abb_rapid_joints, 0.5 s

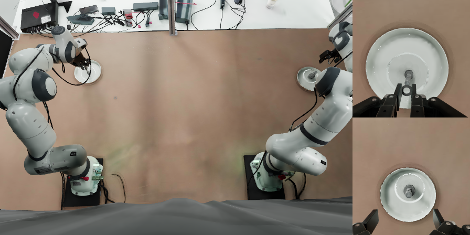R joints -29 34 -7 -85 5 119 -39, 581 -932 185, 0 0 -100, 1 -100 0, 87. L joints 10 29 -5 -108 7 138 -1, 637 591 92, 1 3 -100, 2 -100 -3, 19. Camera -143 -3 1309, 33 0 -95, -2 -100 -1
T_ROB_R: MoveAbsJ [-29.2,33.9,-7.1,-85.3,5.2,119.2,-38.6], vmax, fine, tool0;
T_ROB_R: g_MoveTo 87.4;
T_ROB_L: MoveAbsJ [9.6,29.2,-5.1,-107.7,6.7,137.7,-0.7], vmax, fine, tool0;
T_ROB_L: g_MoveTo 18.5;

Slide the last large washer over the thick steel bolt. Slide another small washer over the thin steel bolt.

T_ROB_L: MoveAbsJ [11.1,31.5,-6.1,-104.7,4.8,136.3,2.1], vmax, fine, tool0;
T_ROB_L: g_MoveTo 0.0;
